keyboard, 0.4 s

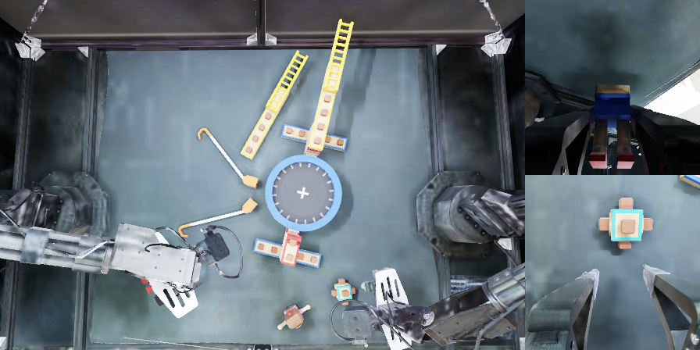R 222 786 -181, -24 97 -2, -16 -2 99, 40. L -217 702 -128, -42 88 -22, 50 2 -87, 30. Camera 853, -1 99 11, 100 1 0

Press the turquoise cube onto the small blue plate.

R> f1 L> x30
